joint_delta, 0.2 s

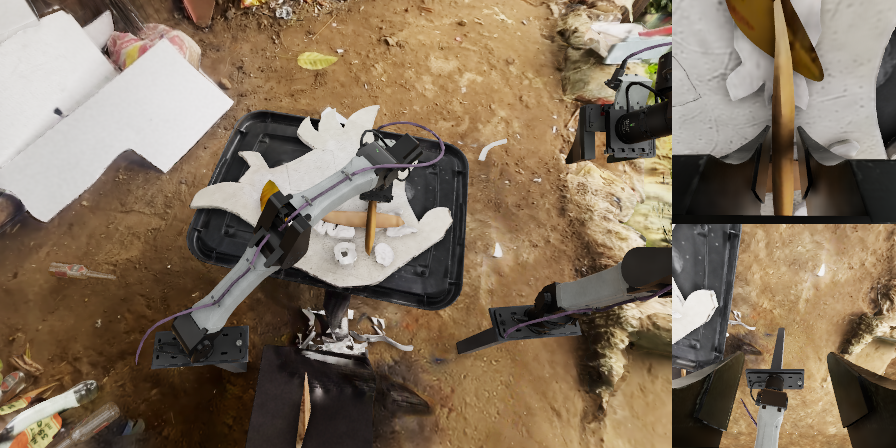R joints -12 86 109 -87 -6 -10, 274 -446 307, 45 1 -89, -1 -100 -2, 87. L joints -54 151 145 -64 -16 -40, 347 -36 49, 41 -10 -90, -20 -98 1, 26. Camera -137 146 910, 43 -8 -90, -8 -100 5

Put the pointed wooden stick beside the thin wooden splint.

L500493500492500500489
